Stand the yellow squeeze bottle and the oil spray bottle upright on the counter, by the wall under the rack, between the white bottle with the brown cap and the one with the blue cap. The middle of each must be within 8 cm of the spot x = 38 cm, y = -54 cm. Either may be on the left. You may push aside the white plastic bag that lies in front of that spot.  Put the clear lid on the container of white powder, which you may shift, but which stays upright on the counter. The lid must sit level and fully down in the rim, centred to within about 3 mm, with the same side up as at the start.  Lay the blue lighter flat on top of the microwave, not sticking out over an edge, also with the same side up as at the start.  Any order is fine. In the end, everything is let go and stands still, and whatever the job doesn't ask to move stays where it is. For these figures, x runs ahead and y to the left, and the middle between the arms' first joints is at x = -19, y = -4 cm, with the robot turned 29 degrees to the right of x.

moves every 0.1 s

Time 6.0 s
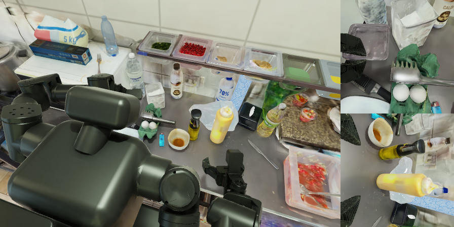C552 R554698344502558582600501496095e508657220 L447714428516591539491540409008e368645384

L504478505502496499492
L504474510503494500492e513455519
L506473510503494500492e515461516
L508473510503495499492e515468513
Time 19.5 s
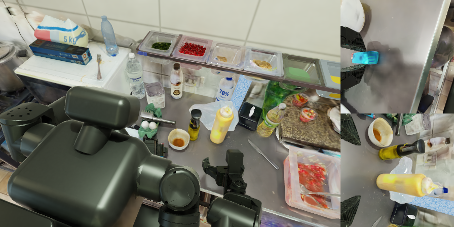C552 R554698344502558582600501496094e508657220 L490742373514588545401513506026e417658384

L500500501500500500474
L500500501500500500474
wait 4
L500489500
L500479501
L501464502
L500456503
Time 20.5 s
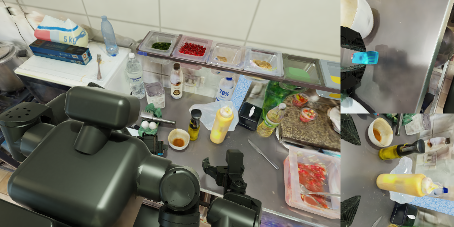C552 R554698344502558582600501496094e508657220 L489733374513588545401512505026e416653387

L500444505e494474514
L499436508e492468515
L492435515500498498490
L484437522501496498490
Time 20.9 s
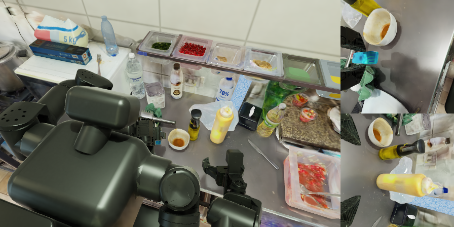C552 R554698344502558582600501496094e508657220 L486709378512589545401512503026e411641392

L472444529500494499490
L467449532500493499490e458453510
L462454535500492499490e453453505
L462454537501492498490
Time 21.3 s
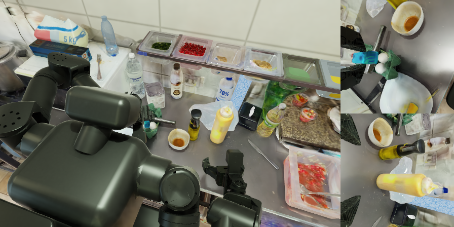C552 R554698344502558582600501496094e508657220 L472691390507589544401512493026e393625395

L460456538501491499490
L460456537500491499490e446467486
L460457537500491498490e448467481
L460455539502490498490
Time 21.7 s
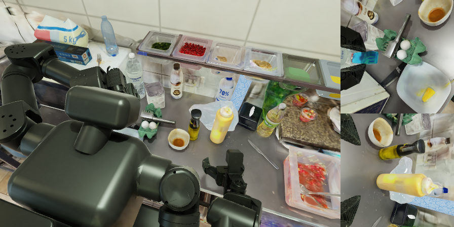C552 R554698344502558582600501496094e508657220 L455675404502590543403512480026e371614390

L457459538501490499490
L455462538501490499490
L451467539501490499490
L449472538501491500490e464493471
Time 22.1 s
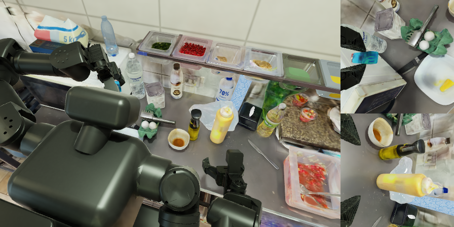C552 R554698344502558582600501496094e508657220 L437662419497590543406512469026e354610380

L446479538501491500490e468497471
L445483538501491500490
L442491536501492500490
L441496535501492500490
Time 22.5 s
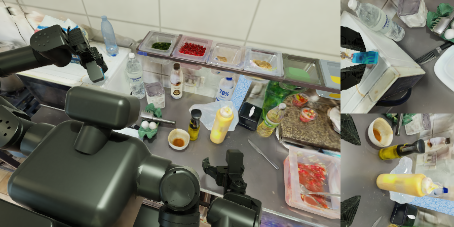C552 R554698344502558582600501496094e508657220 L415657434492590544410512459026e343611370

L442500533500492500490
L444500532501493500490
L454505525501494500490
L464511519500495500490
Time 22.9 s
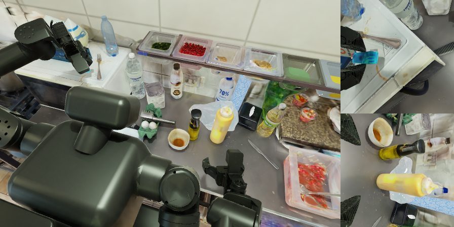C552 R554698344502558582600501496094e508657220 L395658446489589544413513452026e338614363

L479517511
L486520506
L494521502
L497521500
